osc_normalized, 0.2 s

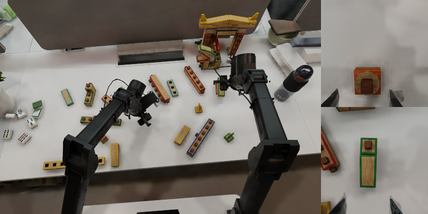R 512 -346 154, 49 -5 -87, -11 -99 0, 44. L 446 40 40, 14 -23 -96, -87 -50 -1, 49. Camera 39 -28 903, 46 -1 -89, -7 -100 -2

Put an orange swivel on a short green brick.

[0.000, 0.000, 0.000, 0.000, 0.000, 0.000, -0.01, 0.011, -0.009, -0.072, 0.002, 0.004, -0.001, -0.13]
